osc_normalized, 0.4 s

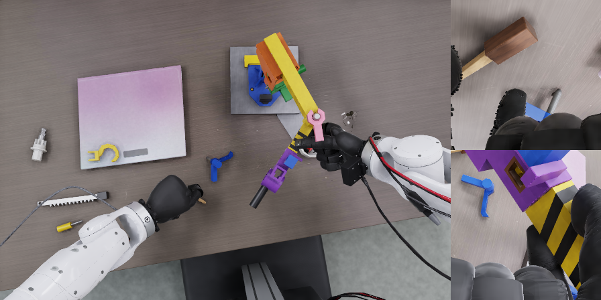R 409 -105 223, 48 88 0, -3 1 100, 24, tips 11 -123 195, 14 -160 189, -3 -123 118, 10 -123 107, 23 -120 99. L 340 158 47, -18 -21 -96, 77 -64 0, 38, tips -28 116 199, -25 165 198, -27 122 116, -12 121 111, 6 120 104. Camera 347 50 1167, 8 -1 -100, -16 -99 0

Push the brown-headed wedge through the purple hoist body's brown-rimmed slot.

[0.000, 0.000, 0.000, 0.000, 0.000, 0.000, 1.00, 0.000, 0.000, 0.000, 0.000, 0.000, 0.000, 0.000, 0.000, 0.000, 0.000, 0.000, 0.000, 0.000, 0.000, 0.000, 0.102, 0.005, -0.187, 0.009, -0.002, -0.004, 0.36, 0.030, 0.031, -0.011, 0.019, -0.031, -0.012, 0.000, 0.000, 0.000, 0.000, 0.000, 0.000, 0.000, 0.000, 0.000]
